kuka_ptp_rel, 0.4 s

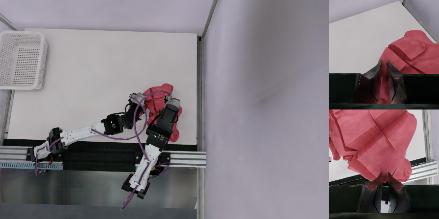R joints -24 61 80 -81 -4 -7, 176 -376 245, 44 -11 -89, -27 -96 -1, 9. L joints -71 138 127 -7 -48 -11, 317 -262 204, 90 -37 -23, -39 -92 -5, 9. Camera 51 -374 1255, 18 1 -98, 3 -100 0

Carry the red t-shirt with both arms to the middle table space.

R: PTP_REL {A1 -0.23, A2 0.09, A3 0.06, A4 0.00, A5 -0.13, A6 -0.17}
R: GRIP(0.0)
L: PTP_REL {A1 0.00, A2 -0.42, A3 0.02, A4 -0.12, A5 0.08, A6 0.30}
L: GRIP(0.0)
